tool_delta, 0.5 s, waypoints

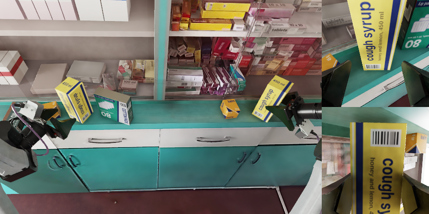R 463 610 519, -51 69 51, -70 2 -71, 68. L -339 615 450, 47 1 88, 88 0 -47, 86. Camera 1591, 2 78 63, 100 -3 0

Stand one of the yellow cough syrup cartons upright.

R503499504500500500496 L500500500500500500501
